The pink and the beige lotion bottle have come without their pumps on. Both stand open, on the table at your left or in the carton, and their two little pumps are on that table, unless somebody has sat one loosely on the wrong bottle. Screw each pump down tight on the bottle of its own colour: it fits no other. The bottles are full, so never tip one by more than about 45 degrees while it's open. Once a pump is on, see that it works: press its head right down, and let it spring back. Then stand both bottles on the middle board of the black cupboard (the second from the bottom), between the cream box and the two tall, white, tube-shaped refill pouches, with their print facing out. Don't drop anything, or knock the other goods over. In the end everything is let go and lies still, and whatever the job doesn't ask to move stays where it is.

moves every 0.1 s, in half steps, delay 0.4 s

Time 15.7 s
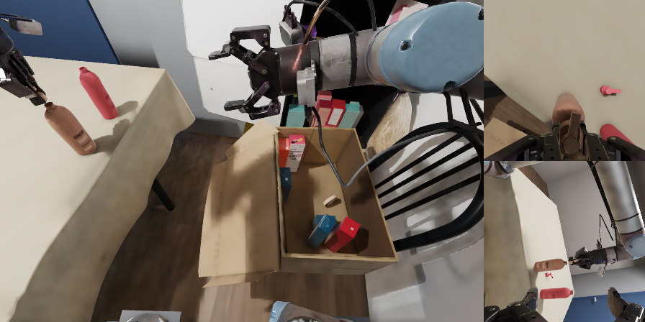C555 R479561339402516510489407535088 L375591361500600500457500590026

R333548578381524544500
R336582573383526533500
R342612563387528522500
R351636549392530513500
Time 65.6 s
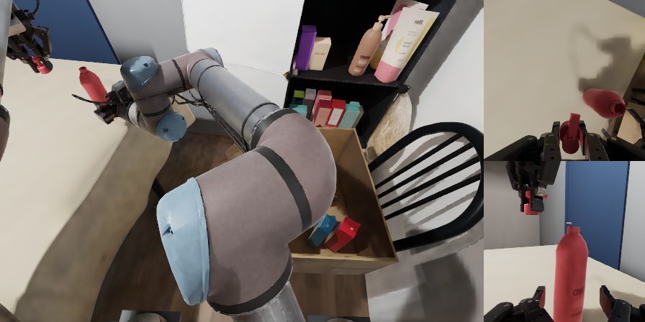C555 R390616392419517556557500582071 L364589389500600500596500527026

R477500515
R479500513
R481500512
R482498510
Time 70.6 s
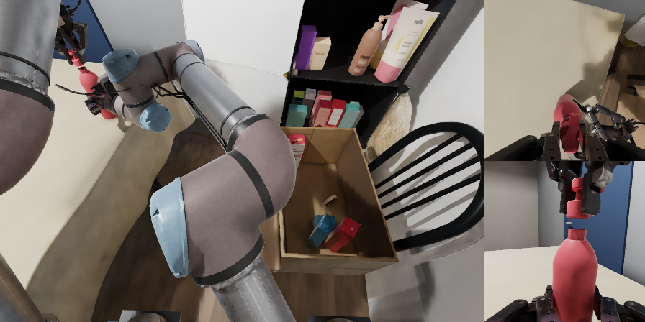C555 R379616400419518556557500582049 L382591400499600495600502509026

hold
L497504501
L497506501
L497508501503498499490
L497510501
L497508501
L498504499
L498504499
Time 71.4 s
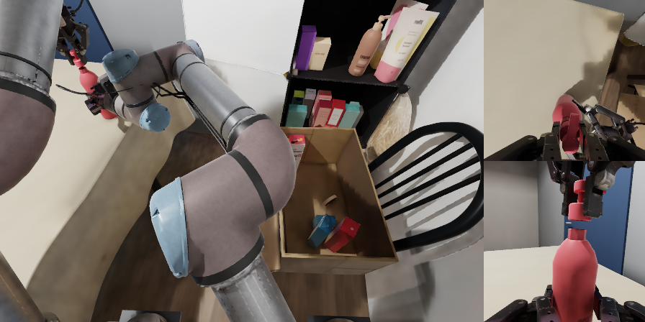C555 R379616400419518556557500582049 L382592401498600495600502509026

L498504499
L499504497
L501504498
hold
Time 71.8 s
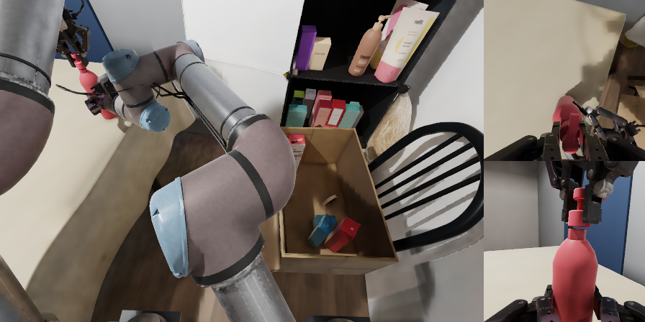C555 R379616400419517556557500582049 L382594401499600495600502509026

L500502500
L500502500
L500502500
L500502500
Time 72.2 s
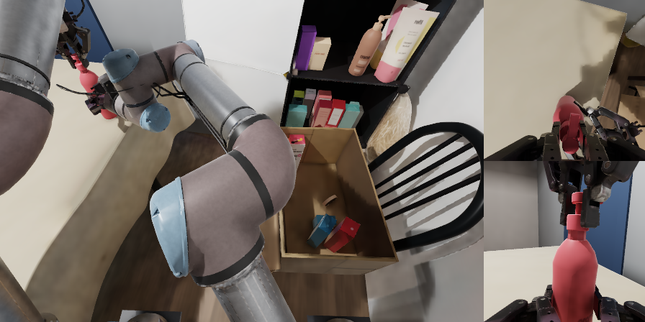C555 R379616400419517556557500582049 L381595401499600495600502509026

L500504500
hold
hold
hold
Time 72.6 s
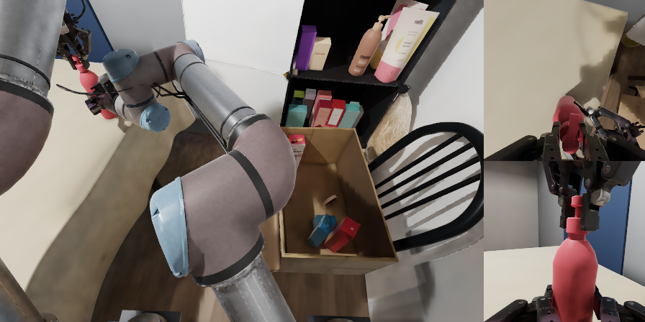C555 R379616400419517556557500582049 L381596401499600495600502509026

L501496498503500499514
L501496498503500499509
L501496498503500499509
L500496500500500500509
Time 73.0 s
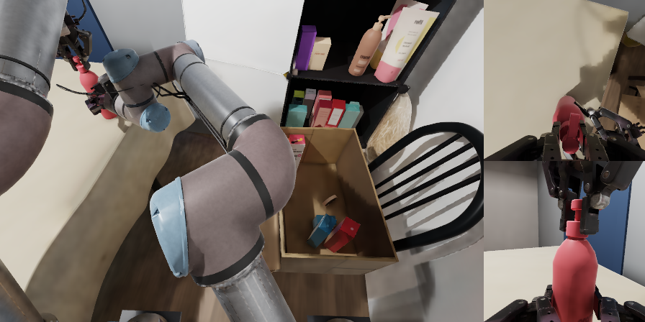C555 R379616400419517556557500582049 L381596401499600495600502509026

hold
hold
hold
hold
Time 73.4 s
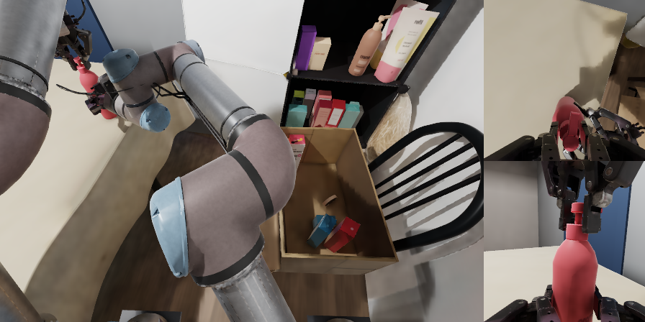C555 R379616400419517556557500582049 L381596401499600497600501509035

L500504500
hold
hold
hold
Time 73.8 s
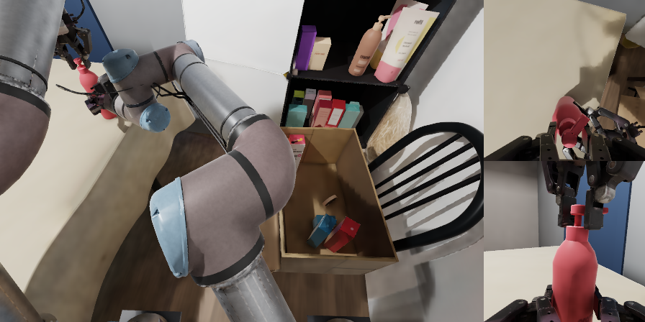C555 R379616400419517556557500582049 L381595401499600496600501509035

hold
hold
hold
hold
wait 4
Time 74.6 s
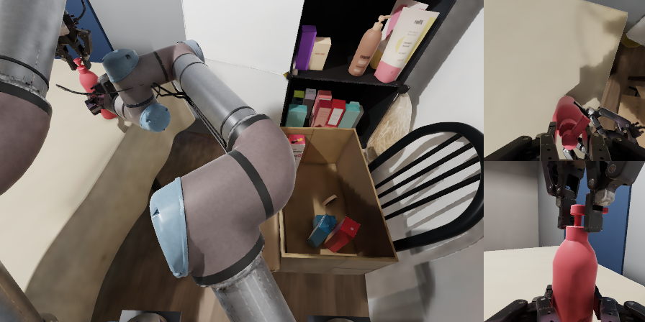C555 R379616400419517556557500582049 L381596401499600496600502509035

L500500500
L500502500
L498506499
L499508497
L499508497498500499500
L499508497
L499508497
L499508497497500501500
L498508496496524500500
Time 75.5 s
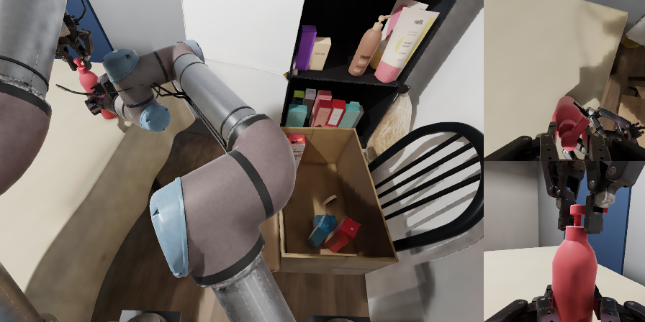C555 R379616400419517556557500582049 L381596401499600496600502509035

L497506498497548498500
L498506499497548498466
L497504501498538499466
L499504502498522499466
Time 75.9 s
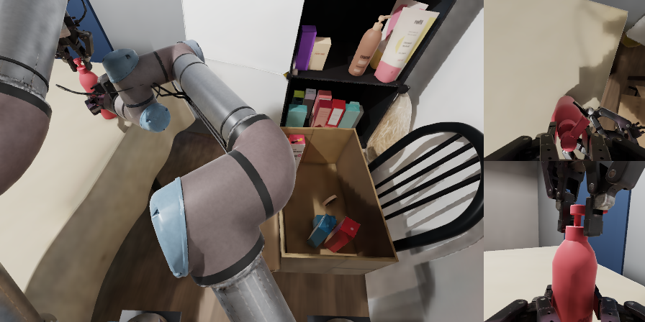C555 R379616400419517556557500582049 L382597400499600496600501509035

L499504502498512499490
L499504502498506499475
L499504502500502500475
L499504502500500500475
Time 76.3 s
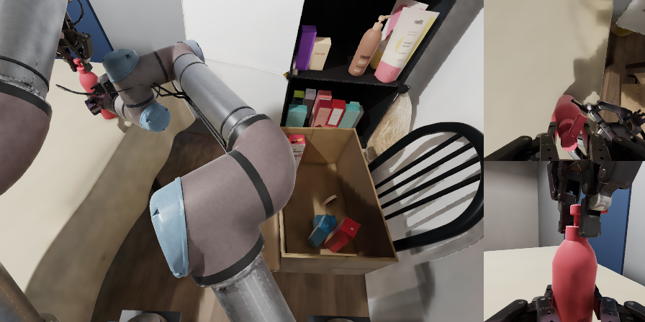C555 R379616400419517556557500582049 L381597400499600495600501490026

L500504500
L500504500
hold
hold
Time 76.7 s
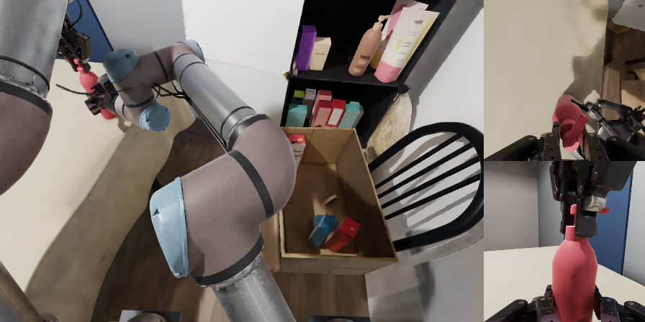C555 R379616400419517556557500582049 L381597400499600495599501488026

L498502499498524499490
L498502499499550497490
L498502499498574496490
L498502499498590496490
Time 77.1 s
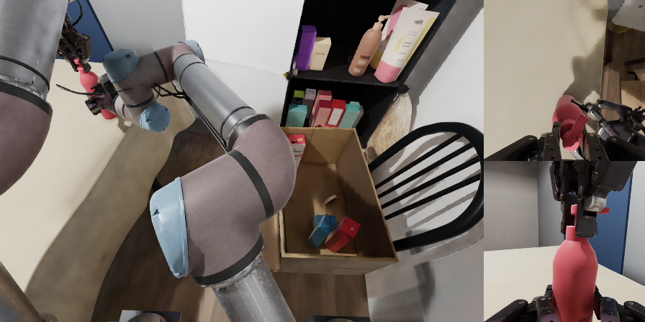C555 R379616400419518556557500582049 L381597400499600495599501488026

L498502499498598496490
L498502499499602495490
L501502498499604495490
L501502498497606494490
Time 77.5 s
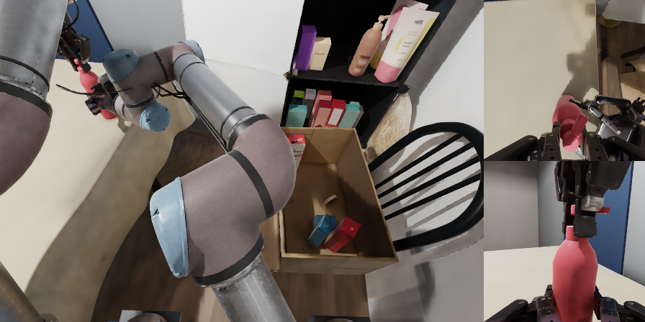C555 R379616400419517556557500582049 L381597400499600495596500471026

L501502498497606494490
L501502498496606495490
L501502498499606495490
L500502500499606495490
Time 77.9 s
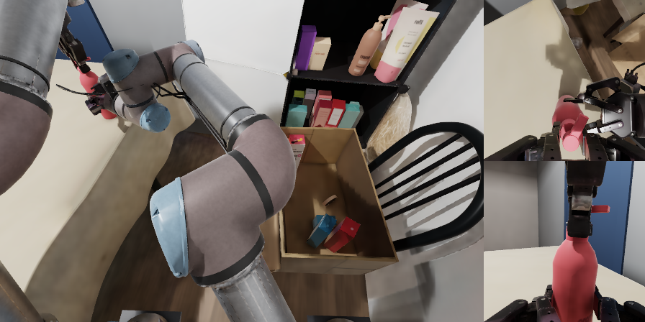C555 R379616400419517556557500582049 L381597400499600495575498434026

L498502499498580496490
L498502499499554497490
L498502499498530499490
L498502499500514500490
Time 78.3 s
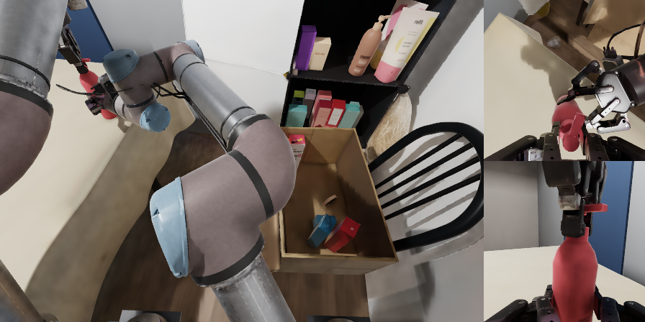C555 R379616400419517556557500582049 L381597400499600495534495406027

L498502499500506500490
hold
hold
hold
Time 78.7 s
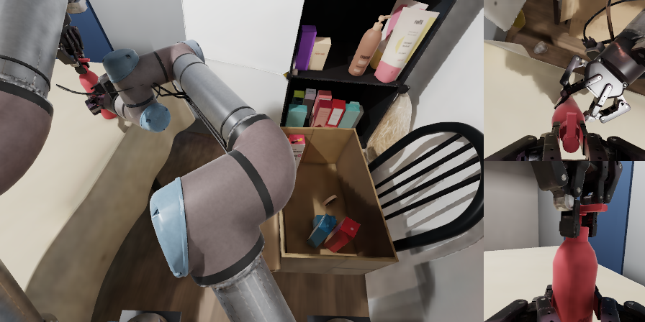C555 R379616400419517556557500582049 L381597400499600494512495401026

R500500500500500500518
R498500499500500500518
R500500500500500500518
R500500500500500500518
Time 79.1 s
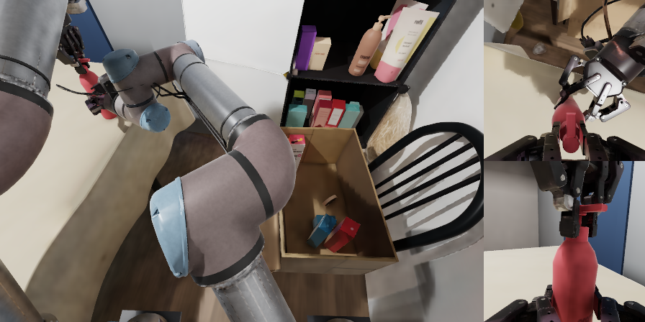C555 R379616400419517556557500582049 L381598400499600495511495401026

R500500500500500500513
hold
hold
hold
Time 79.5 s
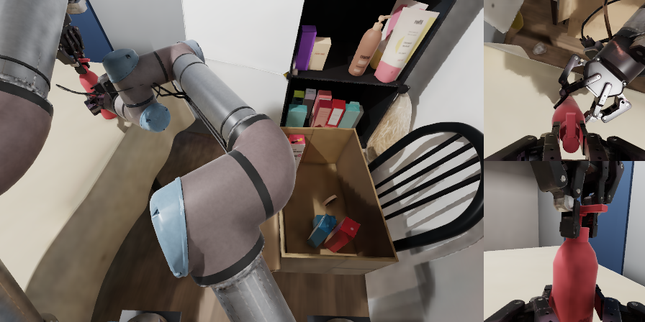C555 R379616400419517556557500582067 L381598400499600495510495401026

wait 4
L499498497
L499496497
L499494497
L499492497
L499494497499516502490
L500494500499532502490
L500494500500548500490
L503494499500558500490
L501496498500564500490
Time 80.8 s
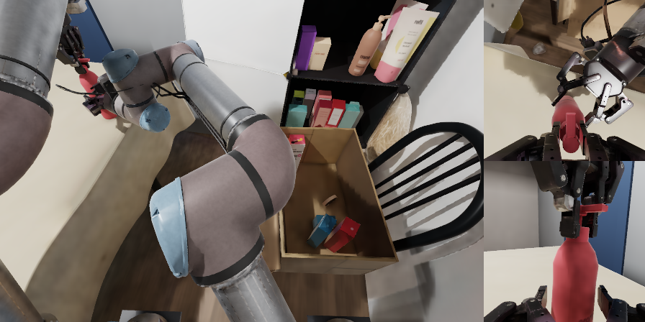C555 R379616400419517556557500582066 L381597400499600494510494401026

L501496498502566501490
L501496498502568501490
L502494497502568501490
L502494497502568501490
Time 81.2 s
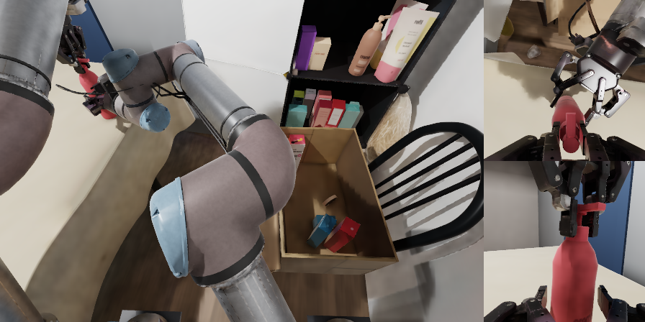C555 R379616400419517556557500582066 L381597400498600494493494400026

L502494497502568501490
L501496498502550501490
L501498498502534501490
L501498498500520500490
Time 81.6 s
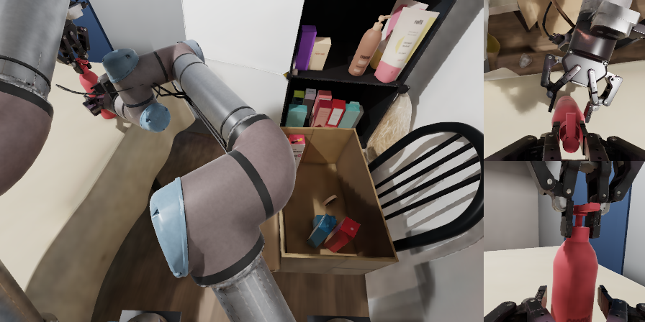C555 R379616400419517556557500582066 L381597400496600495462494408026

L501500498500510500490
L501502498
hold
R500502500500500500460
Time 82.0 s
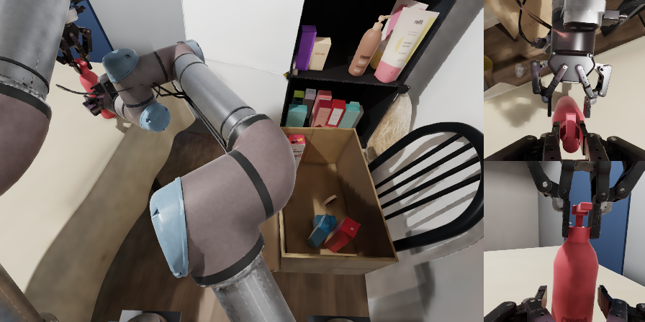C555 R379616400419517556557500582066 L382597400496600497445495417026

R500502500500500500460
R500500500500500500460
hold
R498500496500500500460
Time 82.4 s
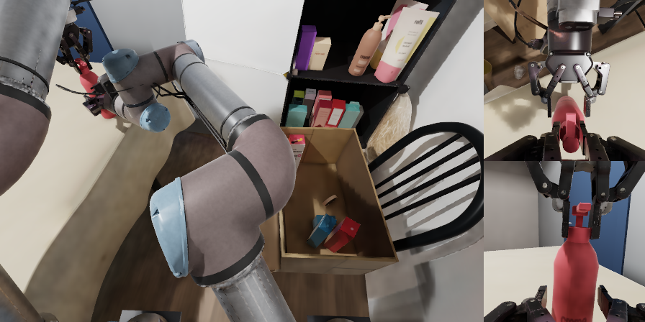C555 R379616400419517556557500582066 L382598400496600497442495419026

R498500496500500500460
R498500496500500500460
R498500496500500500460
hold
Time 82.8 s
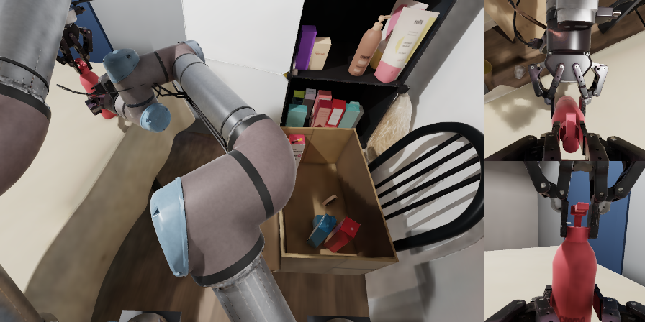C555 R379616400419517557557500582051 L381598400496600497442495419026

hold
hold
hold
hold
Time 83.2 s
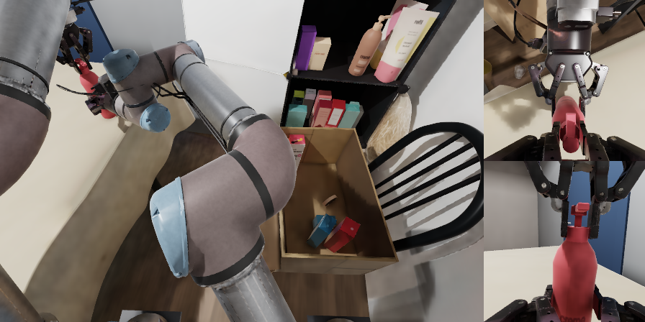C555 R379616400420517557558500582049 L381598400496600497442495419026

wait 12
L502500497500498500514
L502500497500498500511
L502500497500498500511
L502500497500498500511
L501498498499500502506
hold
hold
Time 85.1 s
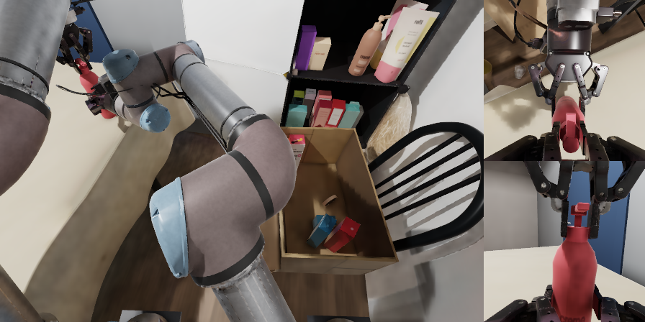C555 R379616400420517557558500582049 L382598400496600497442495419028

hold
hold
hold
hold
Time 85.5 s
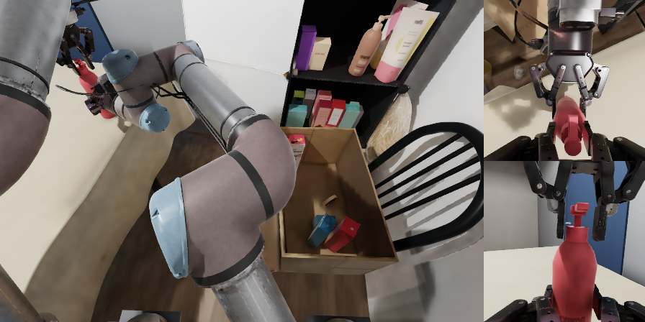C555 R379616400420517557558500582049 L382598400495600496442494419037

hold
L500488500
L500476500
L500466500
L502462501
L501464503
R499494502 L501462503
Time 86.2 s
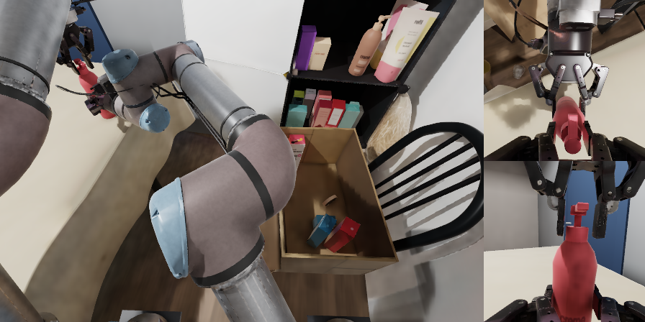C555 R379616400419517557557500582049 L382597400495600496442494419037

R499488502 L502460504
R499482502 L502458504
R501476503 L502456504
R501472503 L503460502
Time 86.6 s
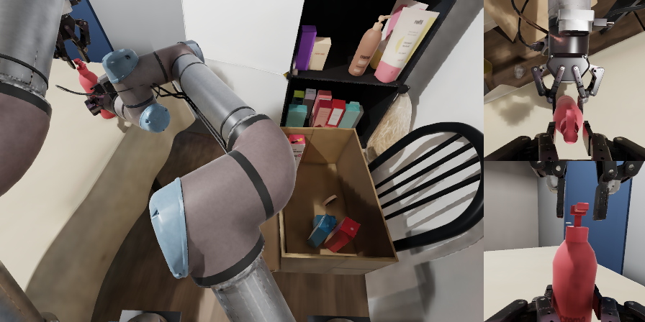C555 R379616400419517557557500582049 L382591400495600497442494419037

R501476503 L502472501500500500464
R501480503 L502484501500500500464
R501484503 L502494501500500500464
R501488503
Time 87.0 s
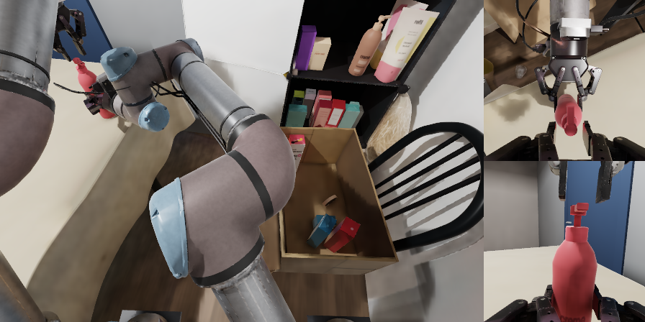C555 R379615399419518556557500582049 L382586400495600497442494419037

R501490503 L499502502498500499480
R501490503 L499504502
R501492503 L499504502
R501492503
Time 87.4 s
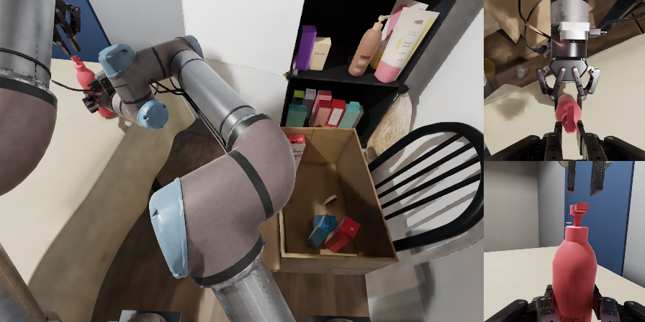C555 R379613399419518556557500582049 L382583400495600497442495419004

R501496503
hold
hold
hold
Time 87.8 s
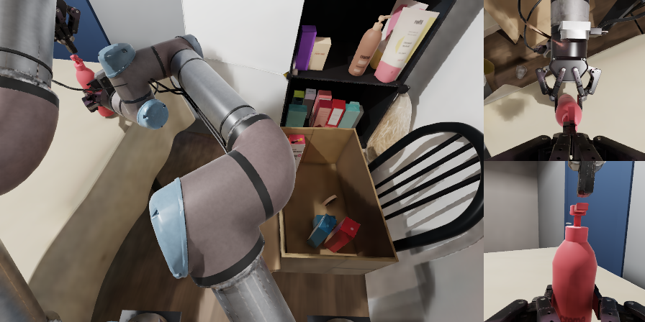C555 R379613400419518556557500582049 L382583400495600496442494419001

hold
L500502500
L500506500
L500510500
L501510498
L501508498
L501508498
